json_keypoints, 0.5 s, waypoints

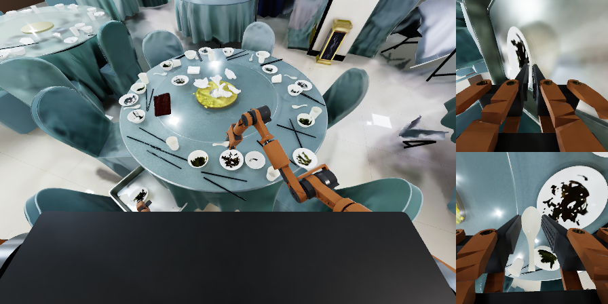R 567 -9 116, 34 19 -92, -91 -19 -37, 33. L 336 576 -259, 45 53 -72, -51 -51 -69, 6. Base. Camera 58 -1 823, 54 -1 -84, 0 -100 1
{"right": {"points": [526.0, -32.0, 226.5, 590.5, -3.9, 125.8, 542.7, -13.6, 106.2]}, "left": {"points": [281.7, 512.9, -172.4, 329.3, 569.8, -267.6, 342.4, 582.9, -249.8]}, "base": [0.0, 0.0, 0.000]}

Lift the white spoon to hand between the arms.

{"right": {"points": [526.0, -31.9, 226.6, 585.7, -4.8, 123.9, 547.7, -12.6, 108.3]}, "left": {"points": [280.6, 511.9, -182.2, 323.8, 564.9, -282.8, 344.2, 585.2, -255.6]}, "base": [0.0, 0.1, 0.000]}
